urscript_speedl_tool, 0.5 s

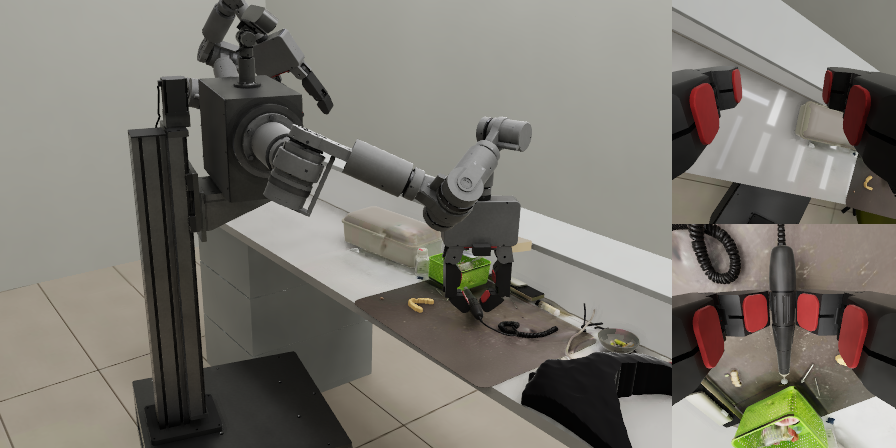R 343 813 1616, 0 100 0, -100 0 -1, 10. L -78 470 2358, 53 83 20, 74 -33 -58, 106. Base. Camera 848, 0 34 94, 100 0 0

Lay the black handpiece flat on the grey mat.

speedl(in_tool([-0.014, -0.041, 0.010, -0.01, 0.00, 0.22]), a=5) # right
rq_move(253) # right
speedl(in_tool([0.000, 0.000, 0.000, 0.00, 0.00, 0.00]), a=5) # left
rq_move(0) # left
set_base([0.000, 0.000, 0.000])
